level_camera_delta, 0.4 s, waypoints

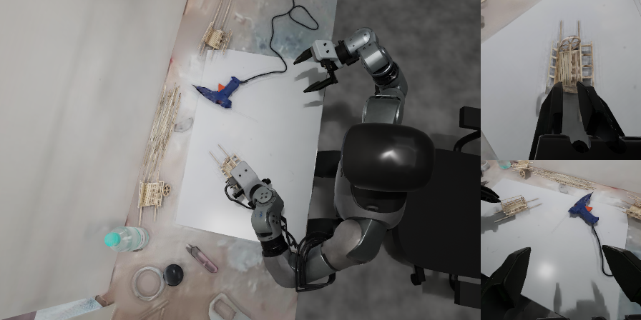R 168 795 423, -78 58 -22, -24 4 97, 82. L 3 908 158, -40 78 49, 77 -1 64, 17. Camera 978, 0 97 23, 100 0 0

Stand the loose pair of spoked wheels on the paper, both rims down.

R500500500 L495496509500502502499
